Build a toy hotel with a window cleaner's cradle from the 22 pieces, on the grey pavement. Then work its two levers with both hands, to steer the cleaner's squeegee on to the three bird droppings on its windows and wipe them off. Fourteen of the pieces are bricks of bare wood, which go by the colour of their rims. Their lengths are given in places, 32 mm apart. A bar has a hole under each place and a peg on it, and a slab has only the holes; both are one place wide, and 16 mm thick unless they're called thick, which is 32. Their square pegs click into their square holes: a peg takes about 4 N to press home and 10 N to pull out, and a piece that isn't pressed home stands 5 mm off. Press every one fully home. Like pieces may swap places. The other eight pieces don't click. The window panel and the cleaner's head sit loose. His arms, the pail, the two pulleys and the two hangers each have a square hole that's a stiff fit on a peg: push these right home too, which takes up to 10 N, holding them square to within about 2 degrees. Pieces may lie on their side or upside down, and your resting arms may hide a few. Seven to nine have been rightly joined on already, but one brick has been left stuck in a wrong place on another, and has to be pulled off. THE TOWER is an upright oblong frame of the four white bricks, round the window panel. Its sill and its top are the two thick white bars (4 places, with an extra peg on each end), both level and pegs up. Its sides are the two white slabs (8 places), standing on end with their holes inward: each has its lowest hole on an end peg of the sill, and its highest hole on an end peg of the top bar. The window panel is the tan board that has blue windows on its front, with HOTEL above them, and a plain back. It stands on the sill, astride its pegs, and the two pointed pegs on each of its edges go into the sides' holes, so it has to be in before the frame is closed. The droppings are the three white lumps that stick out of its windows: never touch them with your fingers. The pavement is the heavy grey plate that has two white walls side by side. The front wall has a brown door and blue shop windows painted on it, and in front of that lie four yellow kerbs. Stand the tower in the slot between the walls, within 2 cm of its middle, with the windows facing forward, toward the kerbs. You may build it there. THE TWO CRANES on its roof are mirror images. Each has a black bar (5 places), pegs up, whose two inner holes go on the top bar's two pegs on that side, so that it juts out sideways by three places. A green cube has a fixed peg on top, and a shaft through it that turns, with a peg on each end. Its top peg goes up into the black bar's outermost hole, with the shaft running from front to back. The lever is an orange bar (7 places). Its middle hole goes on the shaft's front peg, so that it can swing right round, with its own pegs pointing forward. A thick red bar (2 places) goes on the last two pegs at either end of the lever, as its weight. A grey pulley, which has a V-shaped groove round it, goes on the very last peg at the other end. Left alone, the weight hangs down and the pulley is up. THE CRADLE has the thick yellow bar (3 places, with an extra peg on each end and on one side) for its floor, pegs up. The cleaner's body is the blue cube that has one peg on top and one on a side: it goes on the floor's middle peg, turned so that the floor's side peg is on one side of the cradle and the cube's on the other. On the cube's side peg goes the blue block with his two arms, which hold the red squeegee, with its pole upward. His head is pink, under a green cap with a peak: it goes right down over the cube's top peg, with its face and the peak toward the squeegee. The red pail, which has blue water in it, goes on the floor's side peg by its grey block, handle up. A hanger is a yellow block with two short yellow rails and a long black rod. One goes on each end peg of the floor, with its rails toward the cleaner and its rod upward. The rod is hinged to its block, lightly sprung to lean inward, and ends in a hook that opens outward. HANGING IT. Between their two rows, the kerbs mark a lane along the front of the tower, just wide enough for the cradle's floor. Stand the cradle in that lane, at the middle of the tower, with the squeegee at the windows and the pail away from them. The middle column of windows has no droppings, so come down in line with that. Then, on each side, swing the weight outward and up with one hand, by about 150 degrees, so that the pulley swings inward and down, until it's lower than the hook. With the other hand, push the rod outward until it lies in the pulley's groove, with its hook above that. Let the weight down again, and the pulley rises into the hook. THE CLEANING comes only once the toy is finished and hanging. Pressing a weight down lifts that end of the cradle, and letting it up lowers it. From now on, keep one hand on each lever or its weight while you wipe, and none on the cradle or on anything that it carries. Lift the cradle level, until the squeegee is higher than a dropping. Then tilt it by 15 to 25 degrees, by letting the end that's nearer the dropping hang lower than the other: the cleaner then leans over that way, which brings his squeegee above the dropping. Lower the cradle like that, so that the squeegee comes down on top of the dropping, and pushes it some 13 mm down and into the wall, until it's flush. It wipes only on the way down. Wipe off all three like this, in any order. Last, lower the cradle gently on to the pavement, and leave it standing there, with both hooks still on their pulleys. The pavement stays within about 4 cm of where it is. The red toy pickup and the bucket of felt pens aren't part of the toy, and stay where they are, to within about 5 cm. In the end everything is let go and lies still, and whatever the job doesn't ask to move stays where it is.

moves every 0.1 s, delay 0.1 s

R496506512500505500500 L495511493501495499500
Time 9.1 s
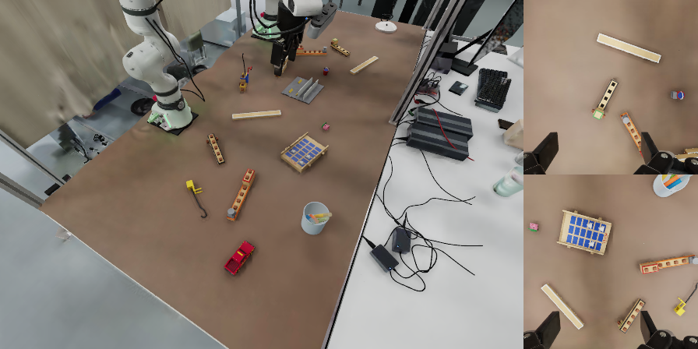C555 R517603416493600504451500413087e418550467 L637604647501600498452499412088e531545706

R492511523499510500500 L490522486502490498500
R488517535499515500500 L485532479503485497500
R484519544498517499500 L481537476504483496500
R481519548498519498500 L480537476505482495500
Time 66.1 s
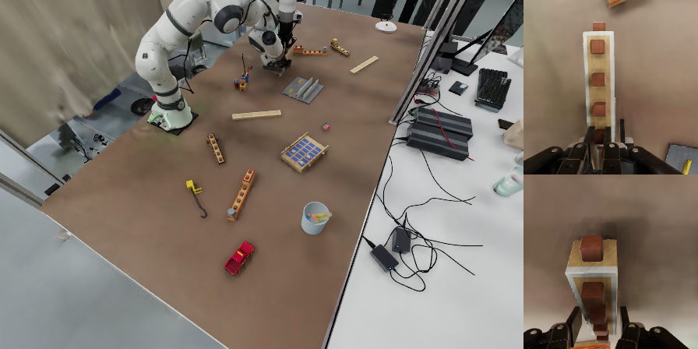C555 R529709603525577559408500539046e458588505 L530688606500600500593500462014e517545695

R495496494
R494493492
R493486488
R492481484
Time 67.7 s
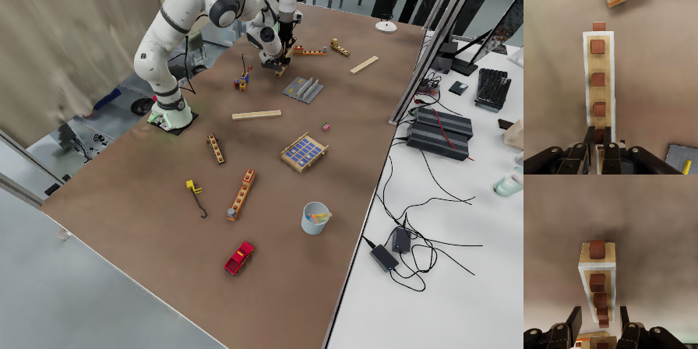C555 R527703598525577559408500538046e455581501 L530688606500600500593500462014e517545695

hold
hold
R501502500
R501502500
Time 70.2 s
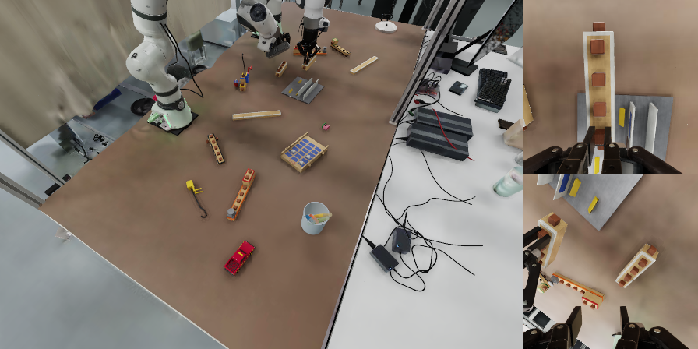C555 R525669574533573559412546493046e429554487 L559682567499600496586499449014e529558669

R494493460495489488500 L493508450503502501490
R496492469496492491500 L495508460503501501490
R496492466495492490500 L496508458
R496492465494491489500 L496509456503501501490
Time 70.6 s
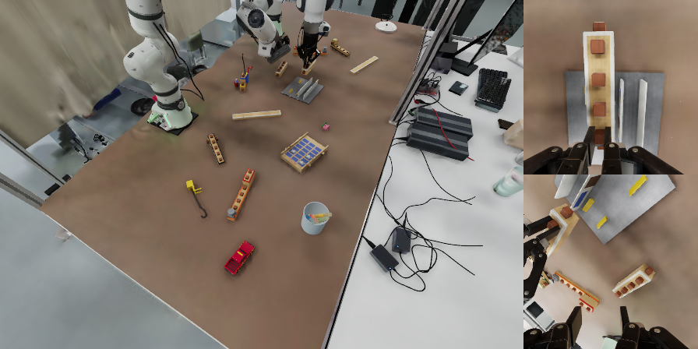C555 R524669564535572560417554483046e425552484 L558682556498600496585500447014e530564662

R495492459493489488500 L495508450
R497492468495492491500 L496508460
R497492465495492490476 L496511461503501500490
R496492462494490488476 L497514461
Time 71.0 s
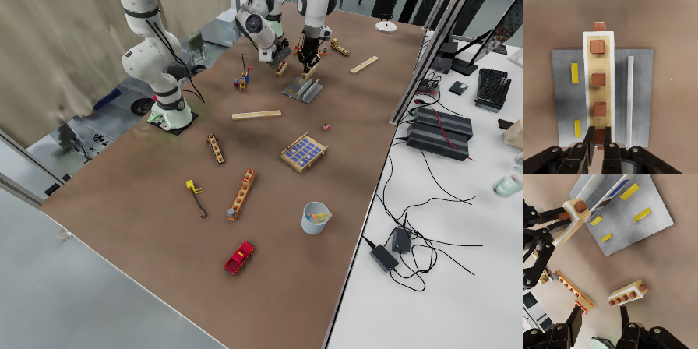C555 R524669553537572560425561473042e420549484 L557682544497600496584501445014e531571655

R496492458493490487480 L497514460503501499490
R496492452493489487490 L498520469
R496492450492489486500 L499526479
R496492452492489486500 L501528488
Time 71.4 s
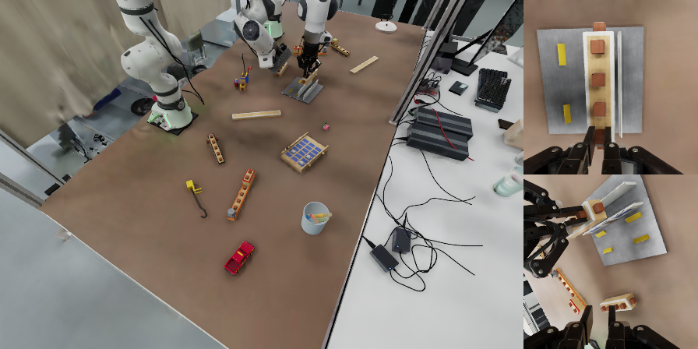C555 R523669541539570560437567462022e414547485 L556685536496600496583501444014e532578649

R496492452492489486500 L502522494503499499490
R496492452492488486500 L502515495
R497491453493489487500 L502509496
R497492452492489486500 L502506497
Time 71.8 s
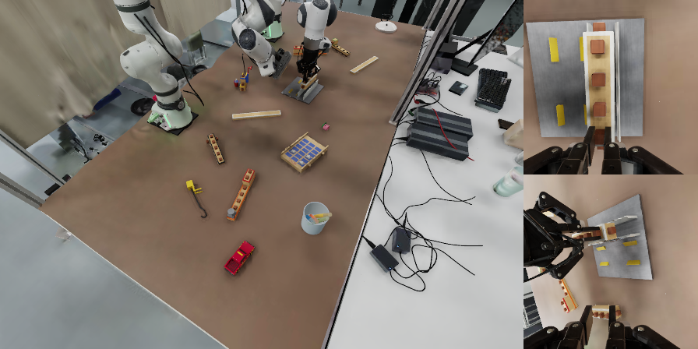C555 R522669528541569560450572452022e410546486 L556689535496600497583502444014e532582647

R496493452492488486500 L501505498
R495494454491488487500 L501506499
R495494453491488487500 L500506499
R495495452490487487500 L500505499
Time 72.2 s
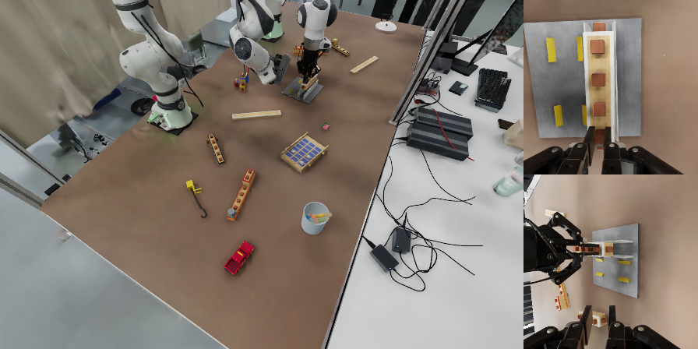C555 R522668514545566560466575443022e407545486 L556690534497600498582501443014e532583646

R494495454490487488500 L500503499
R494496453490487488500
R494496452490487488500
R494496454491488488500 L500498501
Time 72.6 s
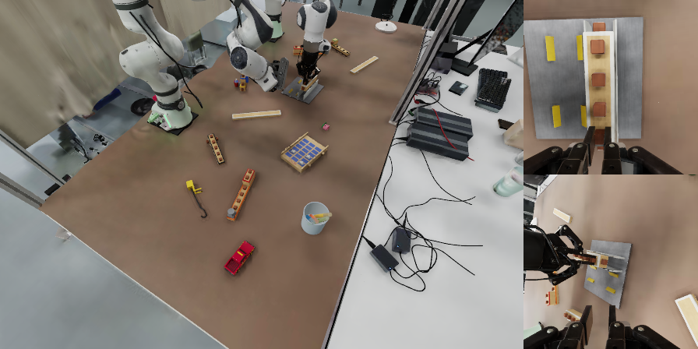C555 R522668498548565559485573433022e407545483 L556691534497600499583502444014e533585646

R494497453490487488500 L500498501
R494499452490487488500
R495500455491487489500 L499499502
R496504454491487489500 L499499502
